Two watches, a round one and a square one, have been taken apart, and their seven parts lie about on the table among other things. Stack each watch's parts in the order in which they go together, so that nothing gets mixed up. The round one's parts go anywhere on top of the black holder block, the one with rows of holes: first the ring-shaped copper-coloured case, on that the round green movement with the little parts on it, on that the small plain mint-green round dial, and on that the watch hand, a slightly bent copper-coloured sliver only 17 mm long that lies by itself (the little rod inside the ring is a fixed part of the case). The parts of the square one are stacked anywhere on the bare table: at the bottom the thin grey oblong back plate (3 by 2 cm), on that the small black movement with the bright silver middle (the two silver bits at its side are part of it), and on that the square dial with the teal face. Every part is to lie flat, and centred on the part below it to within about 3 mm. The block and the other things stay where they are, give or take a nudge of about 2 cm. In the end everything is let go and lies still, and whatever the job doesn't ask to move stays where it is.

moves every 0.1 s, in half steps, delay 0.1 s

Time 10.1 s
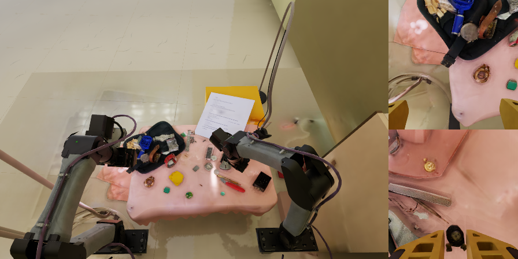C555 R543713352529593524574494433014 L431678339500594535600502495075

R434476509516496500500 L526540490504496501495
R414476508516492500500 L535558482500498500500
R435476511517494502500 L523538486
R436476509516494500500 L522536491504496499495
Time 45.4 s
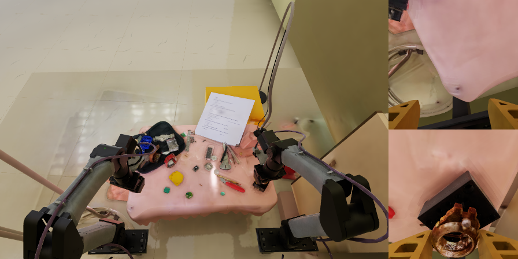C555 R568713334500600499597500526034 L436702323498600501595502469055

R503516505
R505518503
R502518501
R502516501
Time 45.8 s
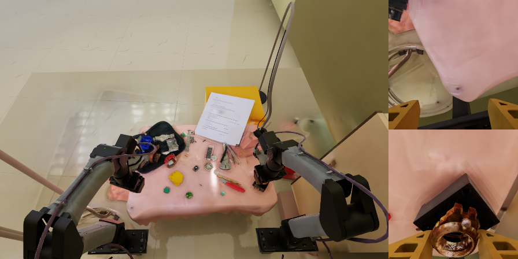C555 R568714334500600500596500526034 L436702323498600501595502469055

R502516501
R502516500
R502514500
R502512500
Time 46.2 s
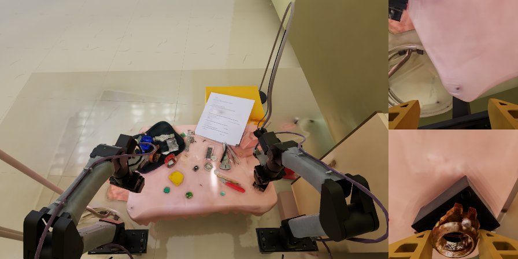C555 R568715335500600501596500526034 L436702323498600501595502469055

R502512500495500497500
R501512498493500497500
R501512498493500497500
R501510498
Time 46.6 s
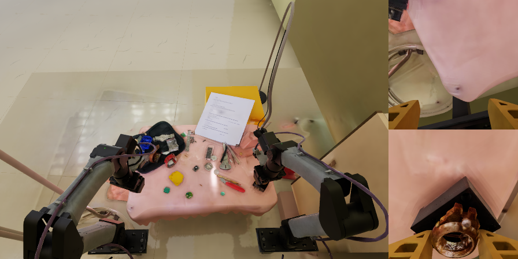C555 R568716335500600500596500526034 L436702323498600501595502469055

hold
hold
hold
R500500502500500500522
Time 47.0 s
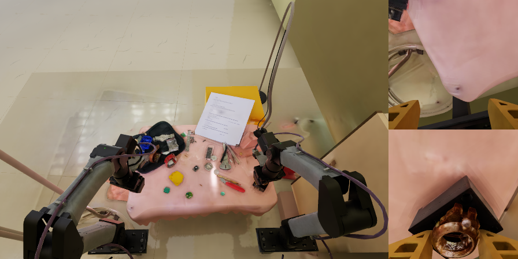C555 R568716334501600499596500526034 L436702323498600501595502469055

R500500502500500500522
R500500502500500500514
hold
hold
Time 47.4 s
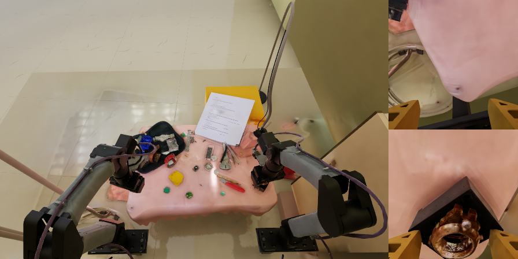C555 R568716334501600499596500527054 L436702323498600501595502469055

hold
R500490500
R500482500
R500470500
R500456500
R475448491498496500500
R452446480498492499500
R430456471498490499500
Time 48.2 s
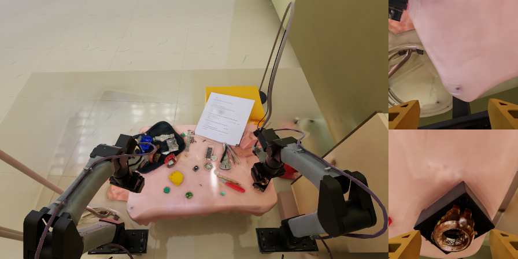C555 R567713337501600500596499527055 L436702323498600501595502469055

R414466465496492501500
R414474465496496501500
R438480471
R436486474494502499500
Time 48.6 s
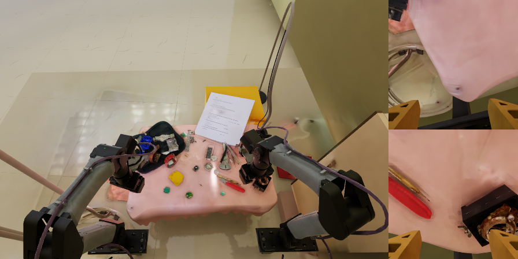C555 R554709334501600502593499537055 L436702323498600501595502469055

R430488473494502499500
R415488471496498499500
R434488472
R436488474496500499500
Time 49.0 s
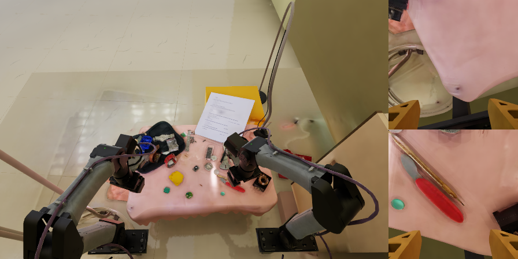C555 R542709332501600501591499541055 L436702323498600501595502469055

R431486475496500499500
R414488475496496499500
R434488474
R438488471496500499496
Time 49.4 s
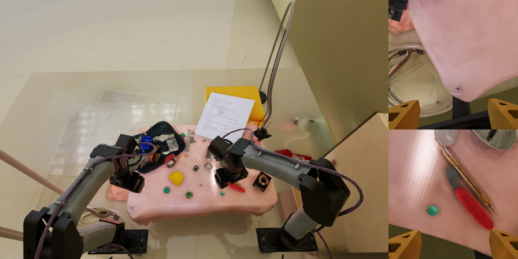C555 R530709330501600501590499544055 L436702323498600501595502469055

R435488470496500499500
R418488468496496499500
R435490470495496497500
R440492471495498497500
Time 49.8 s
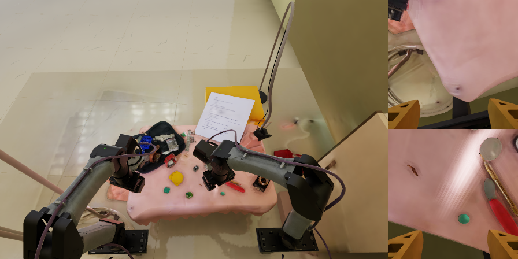C555 R518709329500600502588499548052 L436702323498600501595502469055

R437492469495498495500
R422494467495494495500
R441494469495496495500
R450500469495496495500
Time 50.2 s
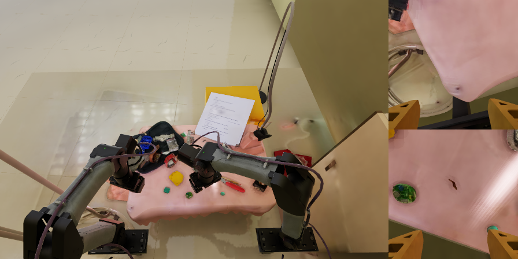C555 R505709327499600502586500552052 L436702323498600501595502469055

R458502469494496493500
R454506470495494495500
R468504470495494495500
R481506472495494495500
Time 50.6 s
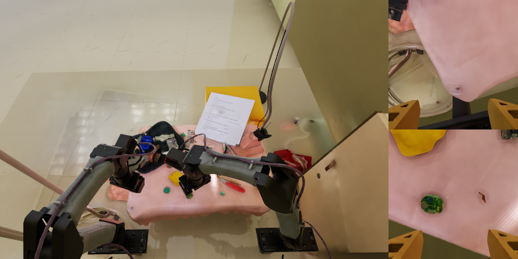C555 R497711325500600501584499555052 L436702323498600501595502469055

R482506477497494495500
R480508476497492497500
R484508477497492497500
R489506480497490497500
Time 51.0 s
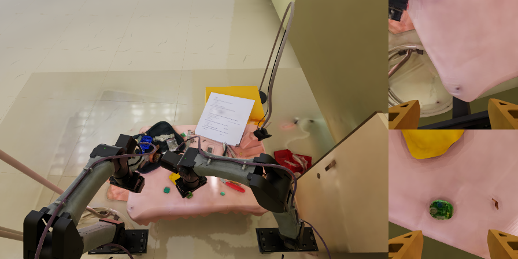C555 R494714324501600501582499557052 L436702323498600501595502469055

R488506484498488499500
R488508484498486500500
R488506484498488500500
R486506485499486502500
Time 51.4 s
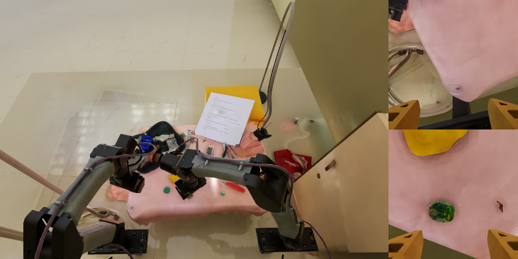C555 R494716324503600500580498559052 L436702323498600501595502469055

R488510484499482502500
R488508484498484500500
R490508484498488500500
R493506481498492500500
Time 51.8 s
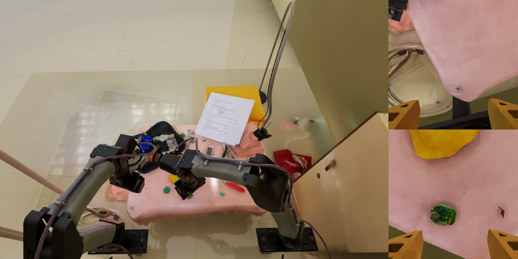C555 R493716324502600500577498563052 L436702323498600501595502469055

R492502481498494500500
R493502481
R493502481
R496502484
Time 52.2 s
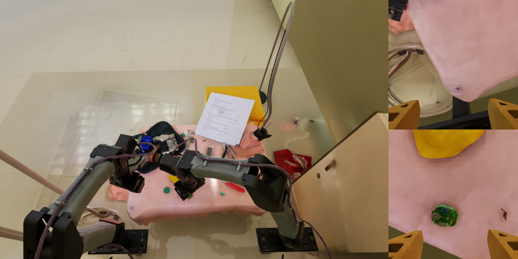C555 R493717324502600500576498565052 L436702323498600501595502469055

R498502490
R501502496
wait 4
R500506498
R499510496
R497516497
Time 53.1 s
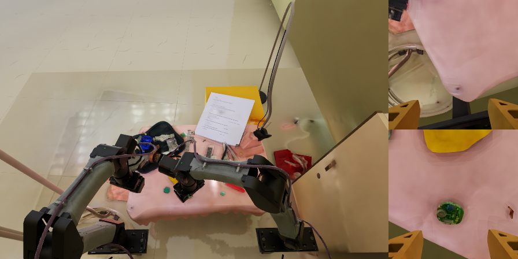C555 R492717322502600500575498566052 L436702323498600501595502469055

R495522497
R493524497
R493522497
R493514497
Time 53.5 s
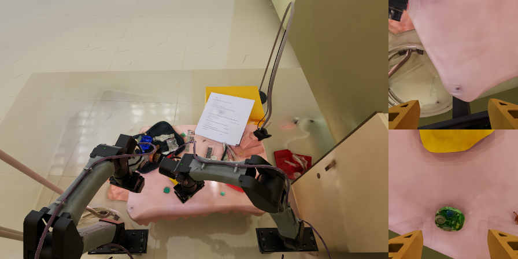C555 R493720322503600500575498566052 L436702323498600501595502469055

R493512497
R493512497
R495514495
R497514497
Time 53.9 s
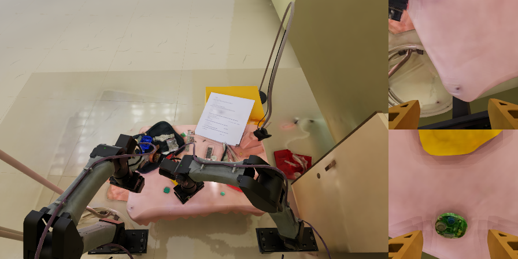C555 R492722322502600500575498566052 L436702323498600501595502469055

R497512497
R495510497
R496508499
R498508499
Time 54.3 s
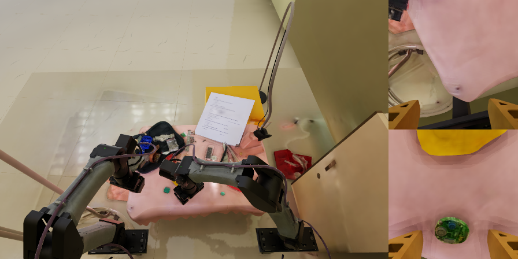C555 R492723322502600500575498566052 L436702323498600501595502469055

R497504497
R497504497
R498502499
R498502499
R498502499500500500495
R498502499500500500495
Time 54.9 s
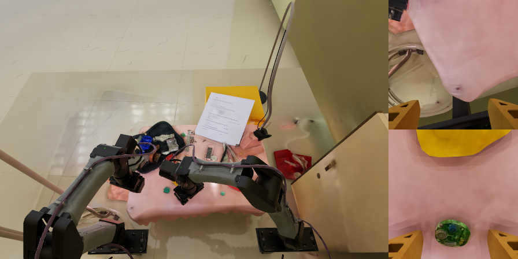C555 R492724322502600500575499566050 L436702323498600501595502469055

R500502498500500500490
R500502500500500500490
R500502500500502500490
R500502500500502500490
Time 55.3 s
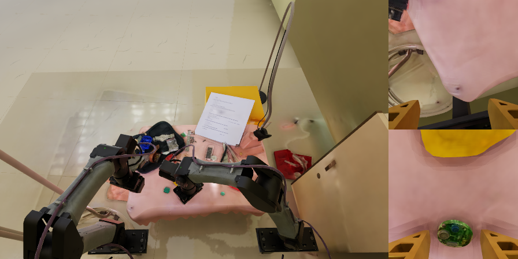C555 R492724321502600500575499566038 L436702323498600501595502469055

R502502500500500500490
R502502500500500500490
R502502500500500498490
R502502500500500498490
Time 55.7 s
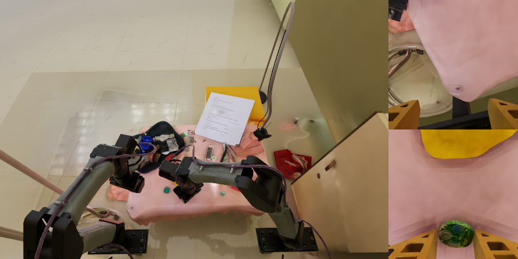C555 R492724322501600500575499566026 L436702323498600501595502469055

R502502500500500498495
R502502500500500498495
R502502500500500498495
R502502500500500498505
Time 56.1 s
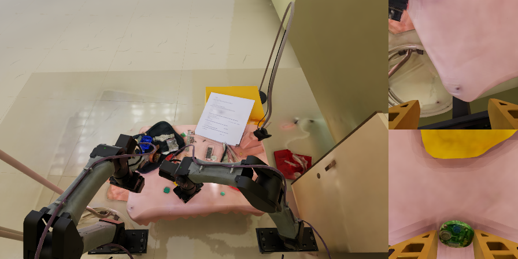C555 R492724322501600500575499566026 L436702323498600501595502469055

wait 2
R502478500
R502456500
R515414503
R528374504500498500500
R564362512
R597354518501496506500
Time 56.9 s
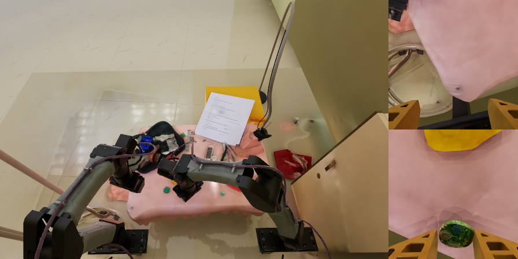C555 R493719321505600499574498567026 L436702323498600501595502469055

R584382517503496505500
R594422517
R595460511500492498500
R605472510500492498500
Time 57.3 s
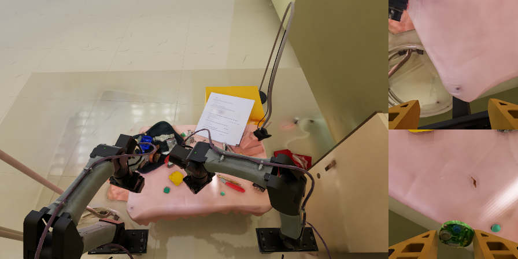C555 R501705324501600500575499566026 L436702323498600501595502469055

R603466519503494503500
R598460524506494509500
R592464524507492511500
R588470525507490511500
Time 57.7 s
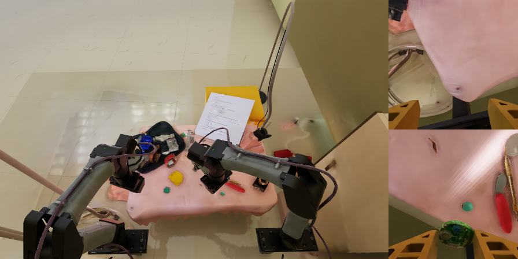C555 R520706325507600496574498567026 L436702323498600501595502469055

R584474527509490510500
R583476528509490512500
R583476528511490512500
R583478528511488512500
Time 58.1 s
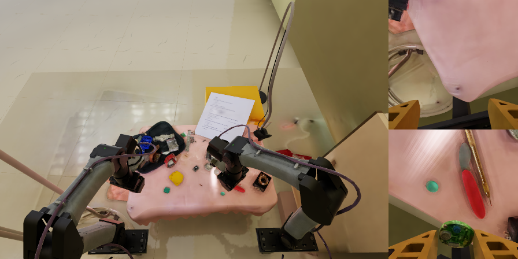C555 R535706327507600494573499568026 L436702323498600501595502469055

R583478528511488512500
R584482527513488511500
R584486527512488509500
R578486525512486509500
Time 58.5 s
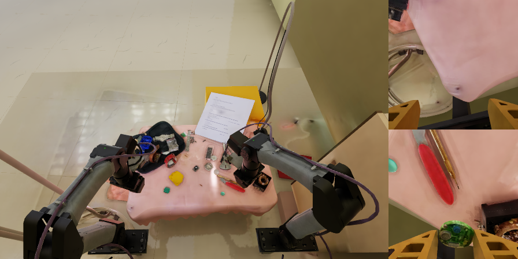C555 R549706330505600494573501568026 L436702323498600501595502469055

R567488523512486507500
R558490521514486507500
R548490520514486507500
R531486517514488507500
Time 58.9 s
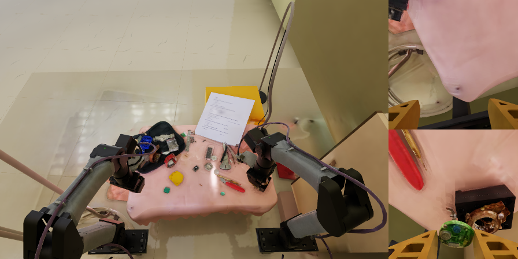C555 R560708332504600493571502570026 L436702323498600501595502469055

R524486517516488507500
R524488515515490505500
R526488514514494505500
R522486515514494505500
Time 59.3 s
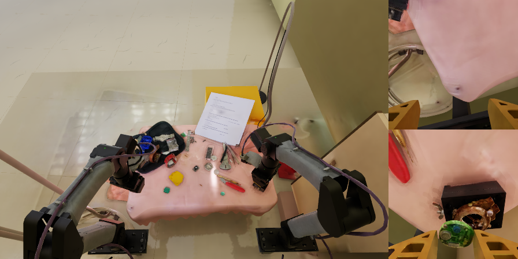C555 R564709332503600493569503573026 L436702323498600501595502469055

R518488514514494505500
R515492513513494503500
R515494511513494503500
R511494512513494503500
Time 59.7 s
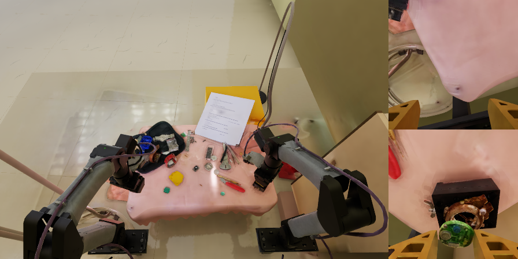C555 R567710333503600493567503574026 L436702323498600501595502469055

R509496512513494503500
R507492513513496503500
R507488513513498503500
R507486513513500503500
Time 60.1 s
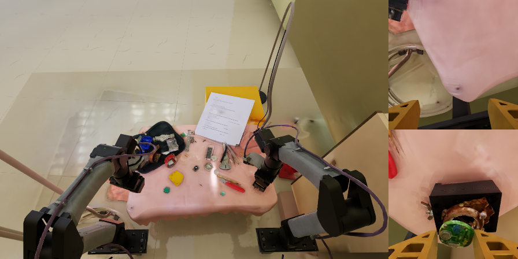C555 R567712333503600494566503575026 L436702323498600501595502469055

R507486511513500503500
R507486511511500504500
R509484510511500504500
R506484509511500502500
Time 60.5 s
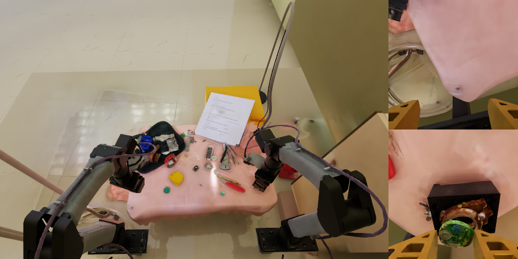C555 R567712333502600495566502575026 L436702323498600501595502469055

R502488508509498502500
R501494504
R500500500
hold
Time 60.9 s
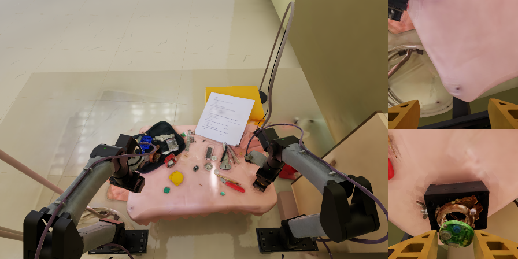C555 R568710335501600499565500576026 L436702323498600501595502469055

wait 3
R500504500
R502508501
R504512501
R504514501
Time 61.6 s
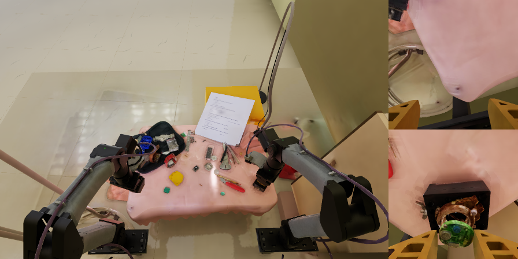C555 R568711334501600499565500576026 L436702323498600501595502469055

R502514501
R500514502
R500512502
R500512502
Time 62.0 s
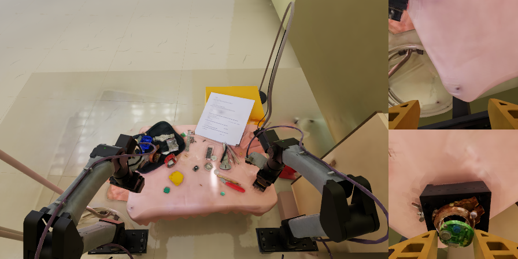C555 R569712334501600500565500576026 L436702323498600501595502469055

R500510500
R500508500
R500508500
R500508500
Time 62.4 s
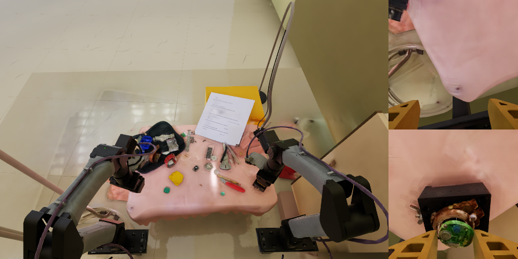C555 R569713335501600501565499576026 L436702323498600501595502469055

R500508498
R501506498
R501506498
R501504498
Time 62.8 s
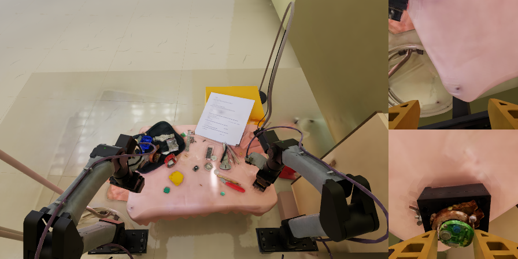C555 R569713335501600501565499576026 L436702323498600501595502469055

hold
hold
hold
R500500500500500498522
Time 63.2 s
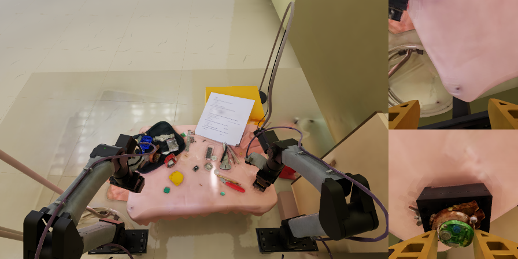C555 R569713335501600500565500576026 L436702323498600501595502469055

R500500500500500498522
R500500500500500500513
hold
hold
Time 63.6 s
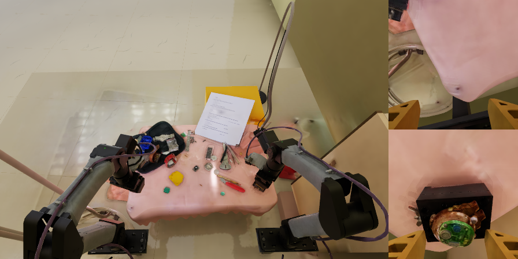C555 R569714334501600499565500576047 L436702323498600501595502469055

hold
R500490500 L502488500
R500482500 L504478501
R496470499500502500500 L533468500504500499500
R493456497500504500500 L561464498
R467452491500514500500 L583474493504500499495
R443454483500526500500 L586484492502494500495
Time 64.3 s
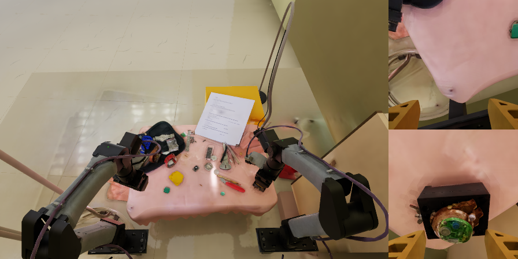C555 R568712335501600499566500575047 L442698324500600505594502466054

R434460474500528500500 L574494493500490500500
R428468472500534500500 L568510501500488500500
R426472472500538500500 L563522508504488499500
R416474473500540500500 L567530515506490499500
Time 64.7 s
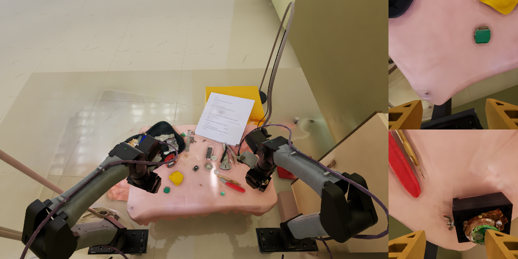C555 R559709333501600499571500571047 L453697322500600504594501465050

R438478480500536500500 L554526518508492498500
R438488480498536499495 L539534519508492498495
R435496476495538497495 L531542519508494500495
R418498474498538499500 L528556516506496501500
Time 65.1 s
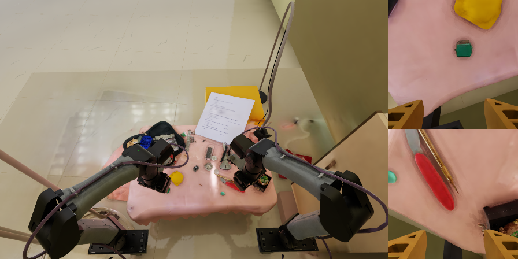C555 R548707330500600501580499561045 L461701323502600506594500467048

R436494482498532499500 L521552510
R441502487500536500500 L515548511507498503500
R443508493502538501500 L513542511508498500500
R440514489502536501500 L511544510509500502500
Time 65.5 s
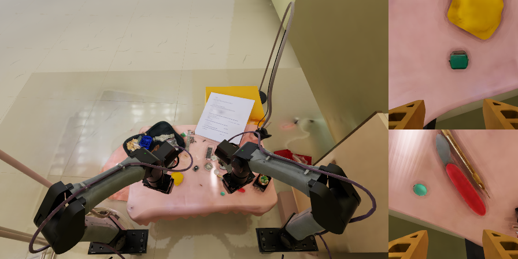C555 R537709325503600498588499548043 L464707324503600508595500469046

R448506498505528503500 L508536506
R456508506505530505500 L508532506507500503500
R463510509506530507500 L506530507
R464514506505530505500 L503532505
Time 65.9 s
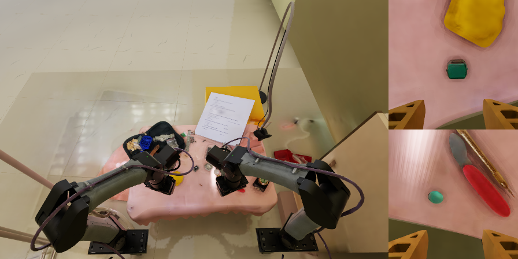C555 R532713323504600497593497536043 L466711325503599511595500469046

R470512503505524505500 L503530503503500503500
R476512502505526503500 L500528502505500503500
R482512502503528503500 L500526502507500503500
R485518499502532501500 L500524502507500503500
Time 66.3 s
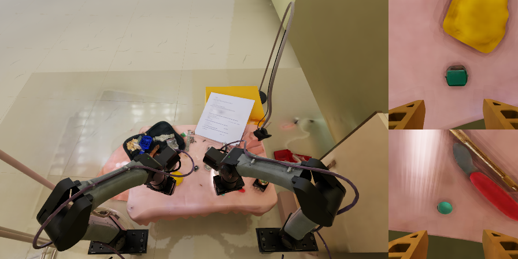C555 R529715324502600498597498525043 L466714326504599512595500469046

R489516498500524500500 L502520501
R493516496500530500500 L503518503506500501500
R493516496500536500500 L502520501508500500500
R495514495500530500500 L500518500506500501500
